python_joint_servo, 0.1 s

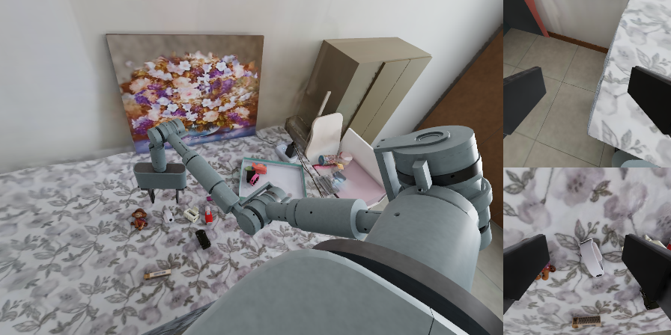R joints 147 -93 -86 -53 -4 98 40, 602 -275 83, 2 1 -100, -65 -76 -2, 79. L joints -85 -89 105 -118 14 60 -15, 526 399 109, 69 0 -73, 0 -100 0, 88. Base. Head -48 52. Camera 106 -43 862, 37 -56 -74, -72 -67 15
right.servo_j([2.567, -1.618, -1.509, -0.929, -0.069, 1.708, 0.691])
right.gripper.move(0.079)
left.servo_j([-1.479, -1.551, 1.828, -2.065, 0.247, 1.044, -0.268])
left.gripper.move(0.088)
base.move(0.000, 0.000, 0.000)
head.move(-0.837, 0.906)

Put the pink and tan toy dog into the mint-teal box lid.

right.servo_j([2.632, -1.685, -1.530, -0.790, -0.095, 1.635, 0.748])
left.gripper.move(0.087)
head.move(-0.836, 0.906)
